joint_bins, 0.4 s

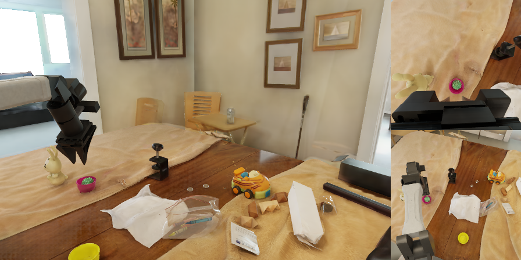R joints 39 137 139 -62 0 0, 417 340 117, 37 31 -88, 63 -78 -1, 32. Camera 202 -449 424, 63 72 -28, 75 -66 0

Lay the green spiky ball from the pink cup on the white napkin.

128 129 130 127 128 129 113
